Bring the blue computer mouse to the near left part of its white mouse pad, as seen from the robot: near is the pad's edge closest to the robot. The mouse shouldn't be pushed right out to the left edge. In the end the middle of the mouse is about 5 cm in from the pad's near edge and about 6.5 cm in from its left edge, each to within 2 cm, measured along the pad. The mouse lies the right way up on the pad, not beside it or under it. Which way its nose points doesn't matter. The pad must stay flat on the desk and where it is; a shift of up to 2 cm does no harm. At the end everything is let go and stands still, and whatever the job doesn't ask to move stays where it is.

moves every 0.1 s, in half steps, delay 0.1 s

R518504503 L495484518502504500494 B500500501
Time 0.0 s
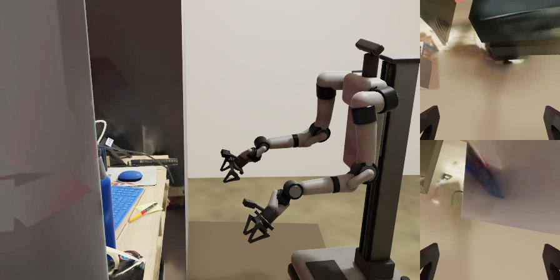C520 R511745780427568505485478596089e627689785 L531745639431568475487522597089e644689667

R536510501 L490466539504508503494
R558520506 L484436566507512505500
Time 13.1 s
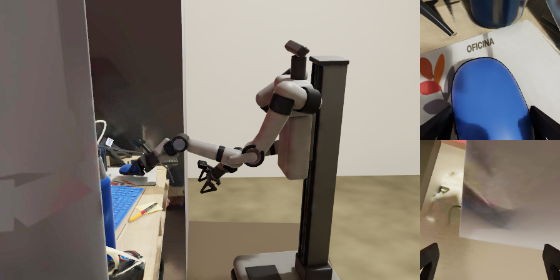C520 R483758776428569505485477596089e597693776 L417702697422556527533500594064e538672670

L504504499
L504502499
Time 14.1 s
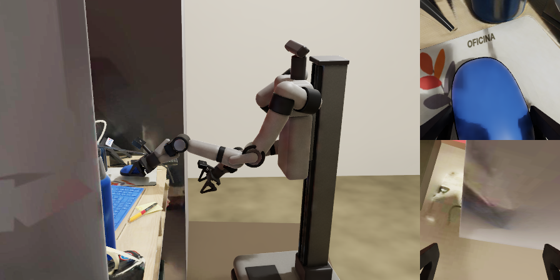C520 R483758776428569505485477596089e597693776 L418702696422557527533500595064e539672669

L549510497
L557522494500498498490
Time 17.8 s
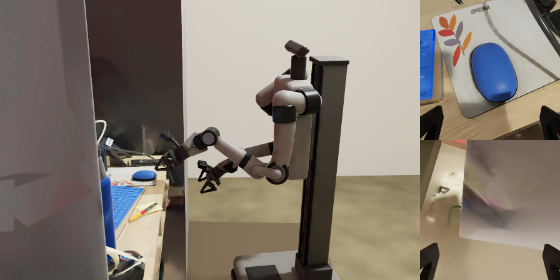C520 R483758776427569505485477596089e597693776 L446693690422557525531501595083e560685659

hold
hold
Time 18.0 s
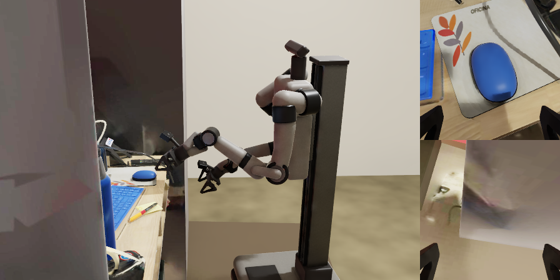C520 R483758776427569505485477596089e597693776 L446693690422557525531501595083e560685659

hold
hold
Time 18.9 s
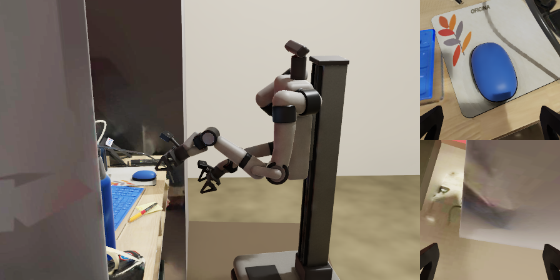C520 R483758776427569505485477596089e597693776 L446693690422557525531501595083e560685659

done
